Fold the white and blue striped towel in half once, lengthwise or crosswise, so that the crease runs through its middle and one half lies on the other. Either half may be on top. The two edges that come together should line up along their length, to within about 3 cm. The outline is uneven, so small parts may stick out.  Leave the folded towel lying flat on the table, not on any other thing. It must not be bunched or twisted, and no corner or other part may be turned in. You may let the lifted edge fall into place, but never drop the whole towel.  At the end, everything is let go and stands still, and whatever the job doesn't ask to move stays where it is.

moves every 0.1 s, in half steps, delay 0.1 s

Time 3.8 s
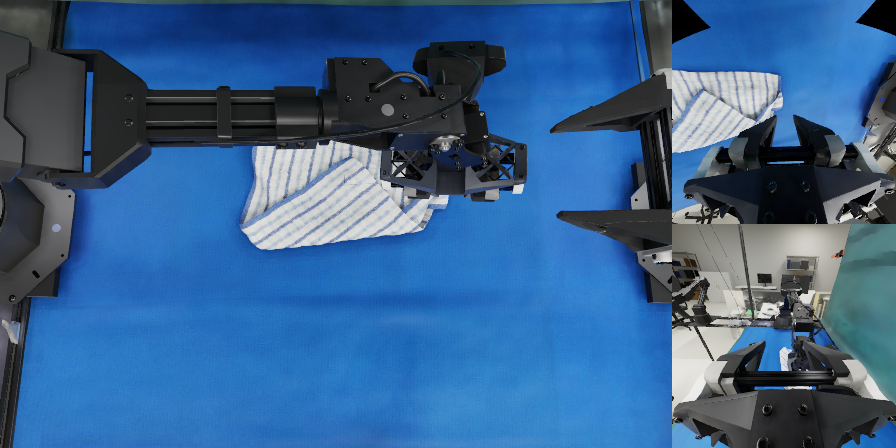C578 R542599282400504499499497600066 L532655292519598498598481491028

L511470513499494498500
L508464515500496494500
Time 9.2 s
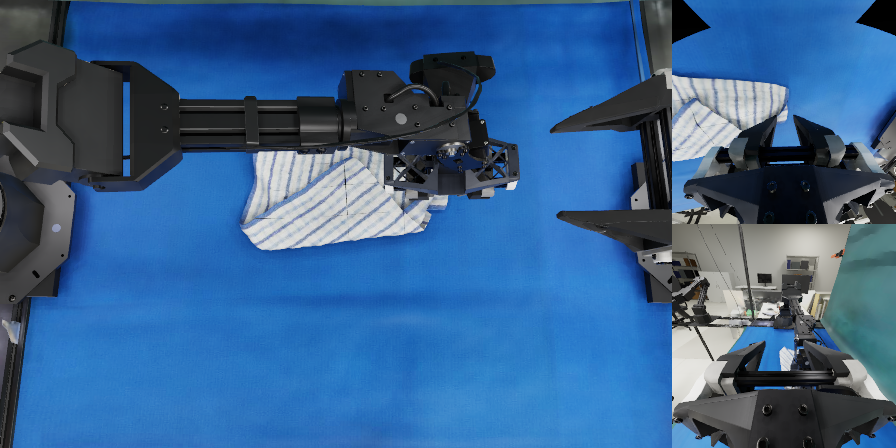C578 R542599282400504499499497600066 L533665295515599500599485498028

L496516507
L500500500500500500500
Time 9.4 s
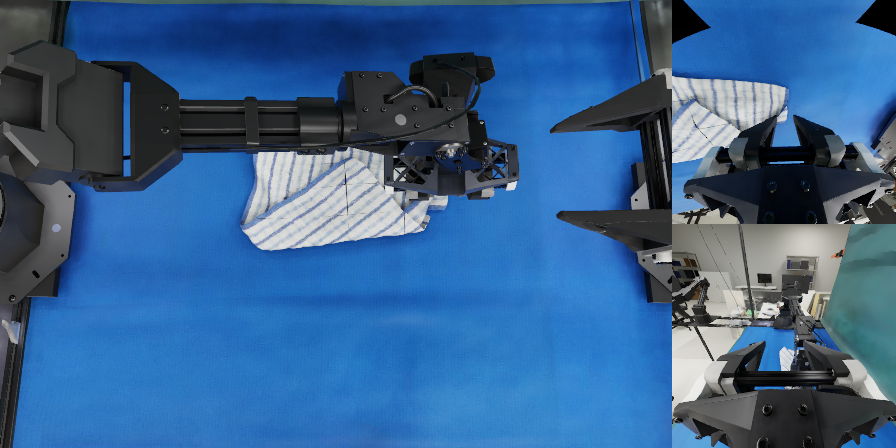C578 R542599282400504499499497600066 L533665296515599500599485498028

L500500500
L498500501
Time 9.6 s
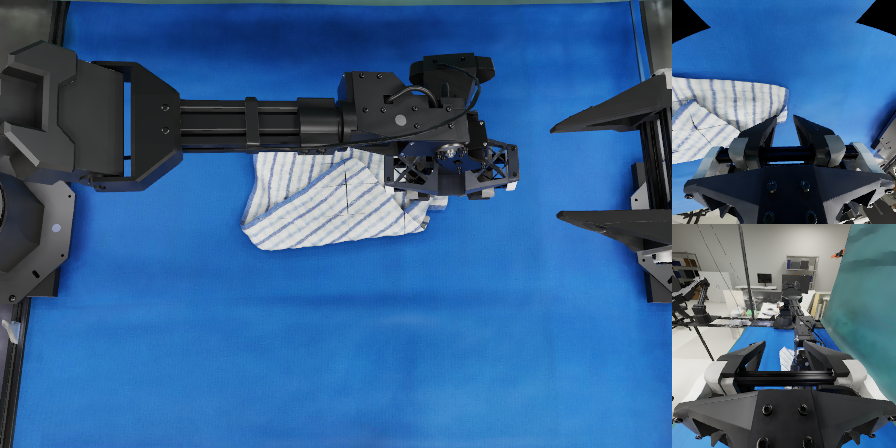C578 R542599282400504499499497600066 L533665295515599500599485498028

L498498501
hold
L498500501500500500472
L498502501500500500472
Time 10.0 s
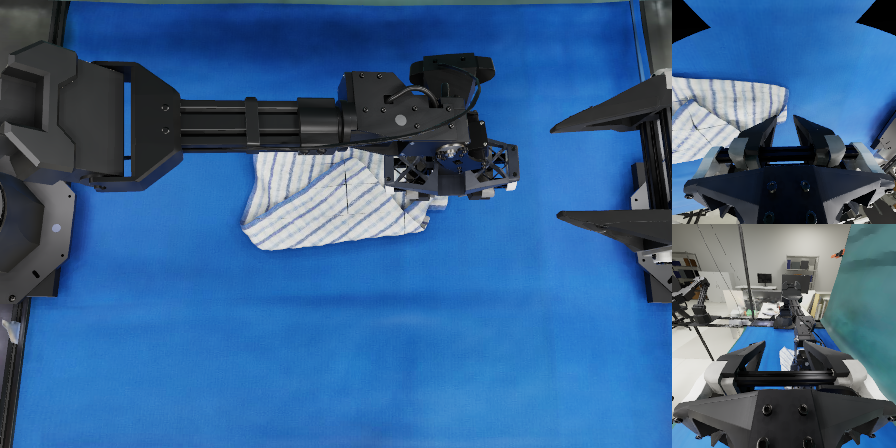C578 R542599282400504499499497600066 L533665295515599499599485498015

L498502501500500500485
L498498501500500500492
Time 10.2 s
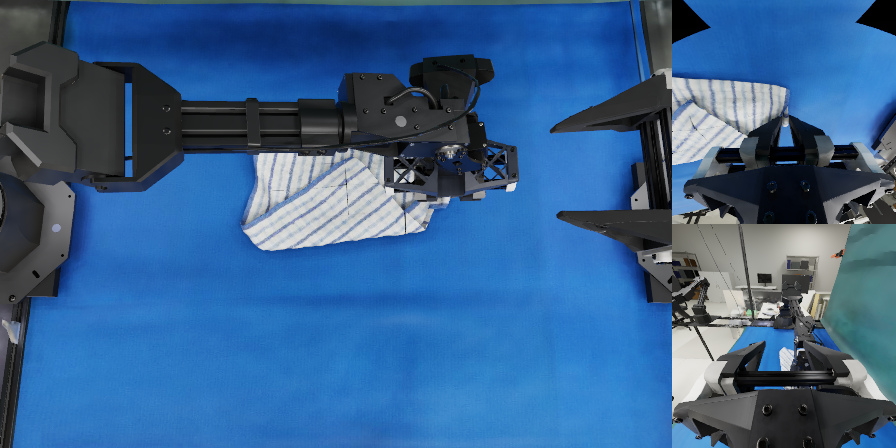C578 R542599282400504499499497600066 L533666295515599499599485498009

L498498501500500500492
L498494501500500500492
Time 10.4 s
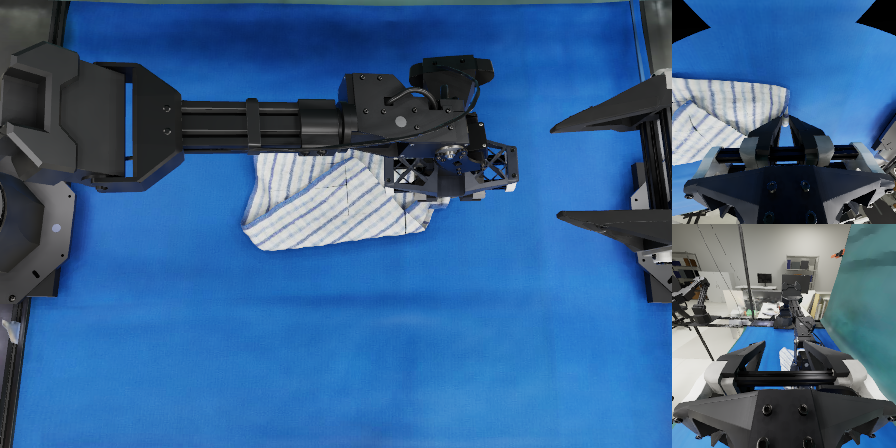C578 R542599282400504499499497600066 L533666295515599499599485498009

L498496501
L497494503
L497496503
L498496501
L497496503
L498496501
L497496503
L498494501
L497496503
L497494503
L498496501
L497496503
L498494501
L498494501
L498494501
L498494501
L498494501
L498496501
L498458501501498490492
L498420501502498478492
L489378501505498466492
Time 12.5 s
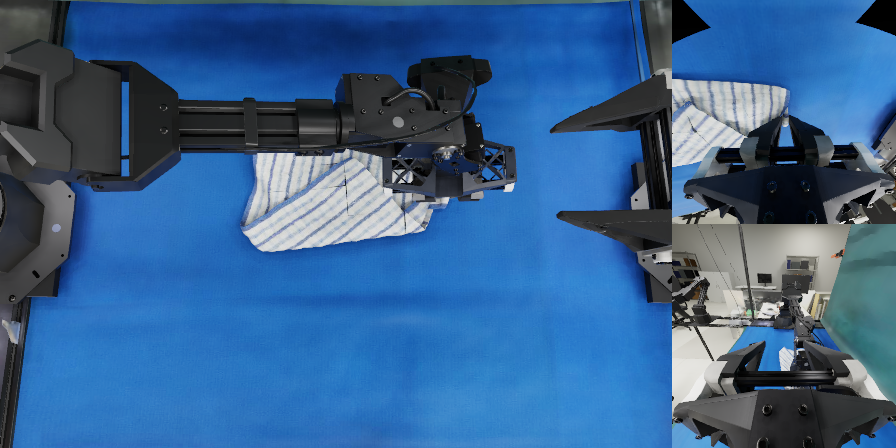C578 R542599282400504499499497600066 L532665295518598500598482498009

L489342501506498454492
L467336499505496450492
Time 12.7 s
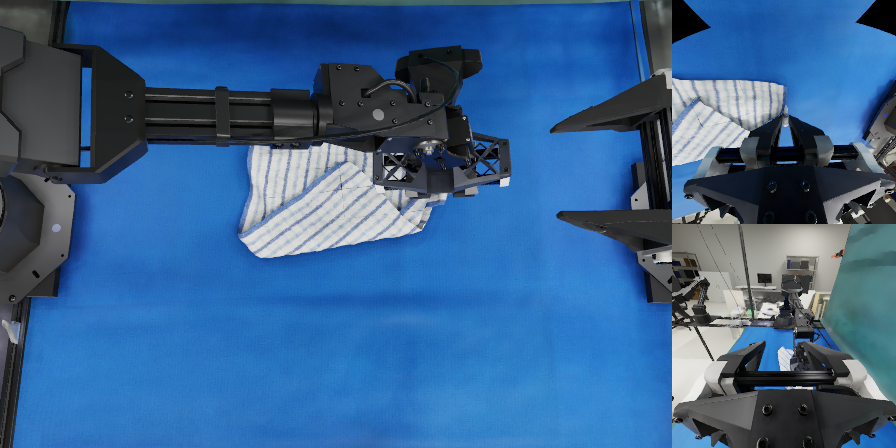C578 R542599282400504499499497600066 L530655295528596501596472498008

L447346498505496452492
L434380499505498458492
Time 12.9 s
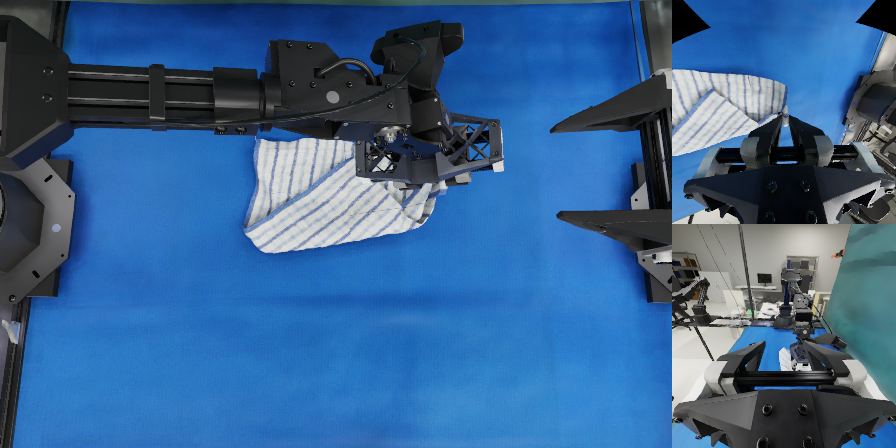C578 R542599282400504499499497600066 L526643295541591503591459499008

L430412498504498464492
L428432499503498468492
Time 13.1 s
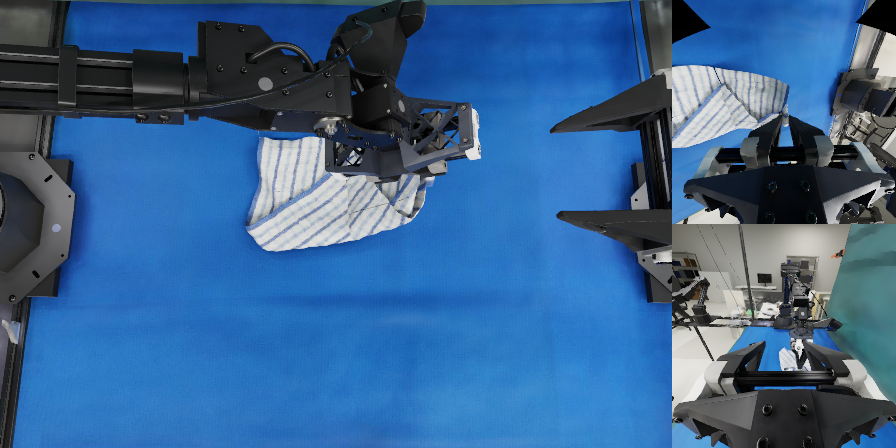C578 R542599282400504499499497600066 L520637295550587504587450499008

L450450501502498476492
L448464502502498476492
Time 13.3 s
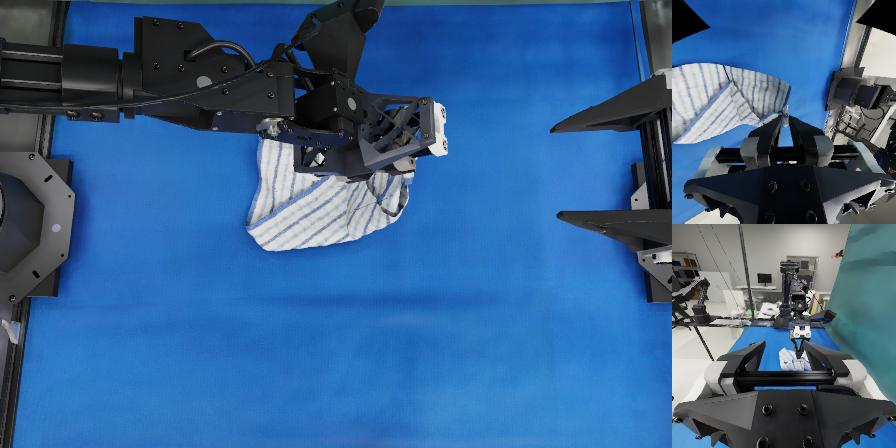C578 R542599282400504499499497600066 L514633294556583504583444499008

L435476501503498474492
L425478502504498470493
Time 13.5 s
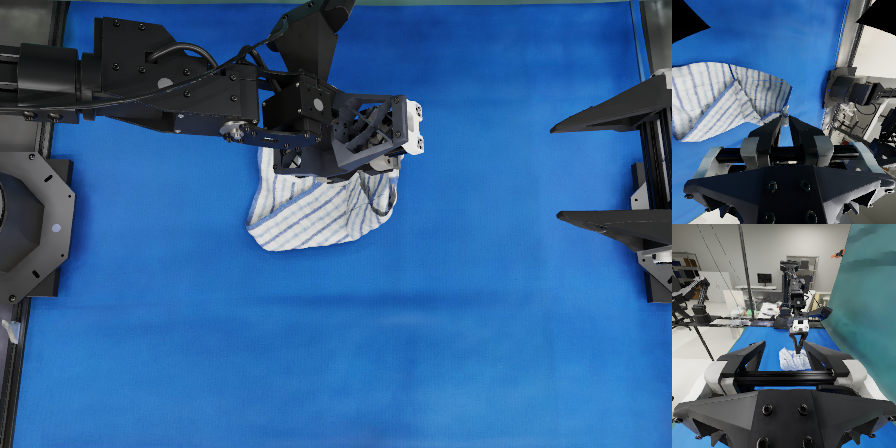C578 R542599282400504499499497600066 L509633294561579505579439499008

L447482504502498478493
L447496504502498478493
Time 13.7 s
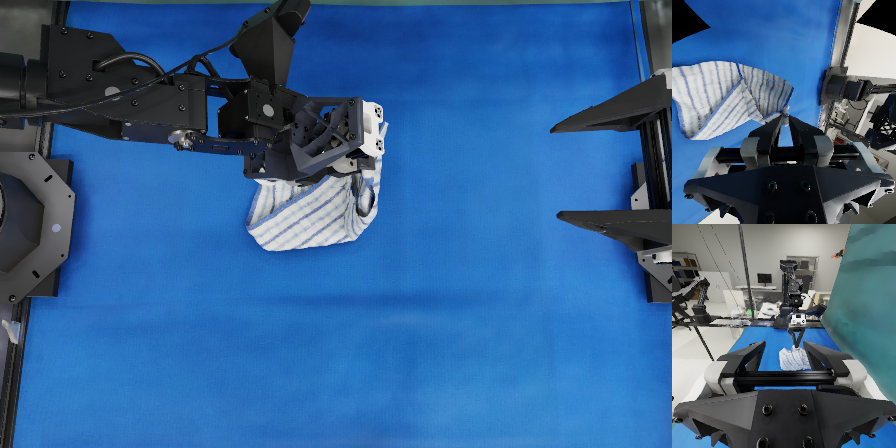C578 R542599282400504499499497600066 L503632294566575505575433499008

L439510502502498476493
L431518502503498472493
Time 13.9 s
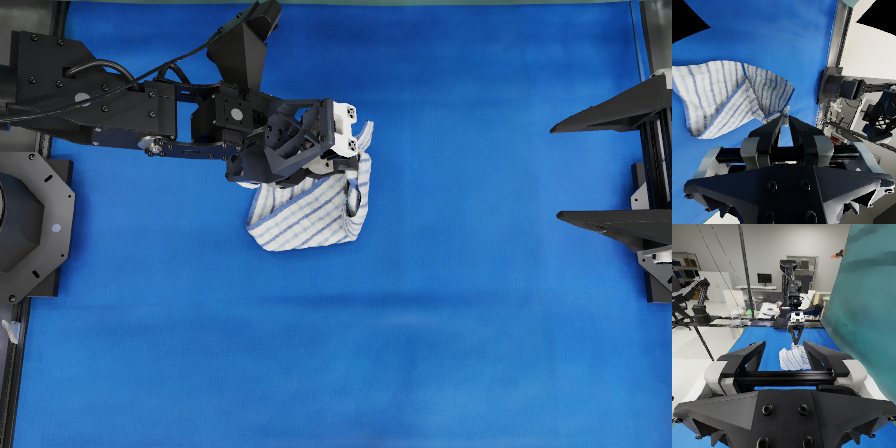C578 R542599282400504499499497600066 L498633294571571506571429500008

L451510503504498478493
L449514503502498478493
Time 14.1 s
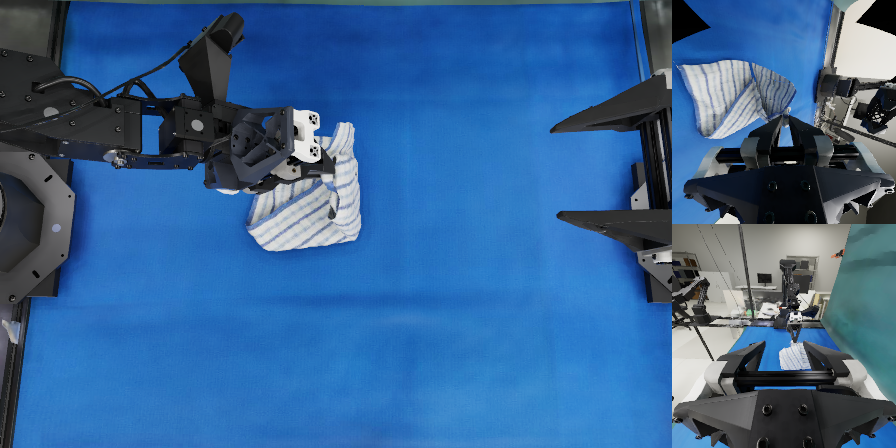C578 R542599282400504499499497600066 L492635293575565507566424500008

L442524501502498478493
L434532501503498474493
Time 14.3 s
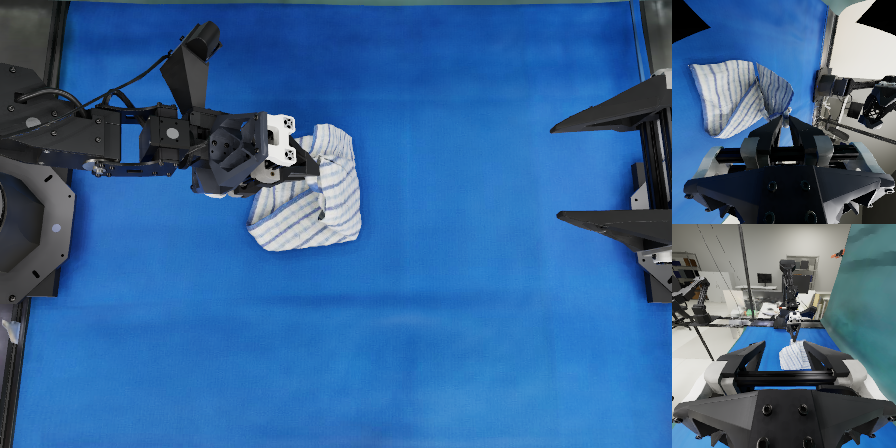C578 R542599282400504499499497600066 L487638293579561508561421500008

L452522501503500480493
L452522501502500484493
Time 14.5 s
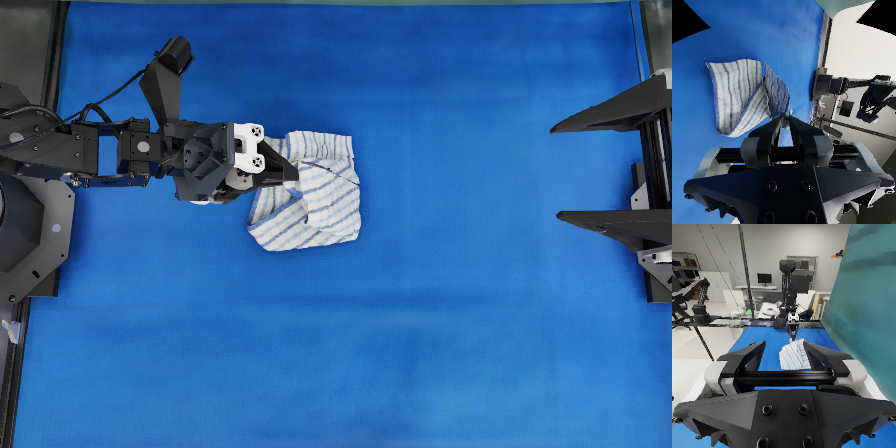C578 R542599282400504499499497600066 L482640293583555508555417500008

L442528501502498484493
L436534499502498484493
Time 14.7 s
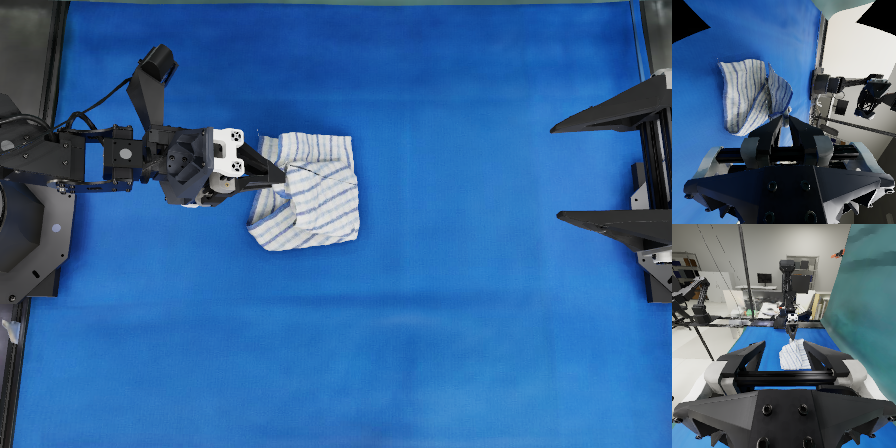C578 R542599282400504499499497600066 L478643293585552508552415500008

L451526499501500488493
L459526499
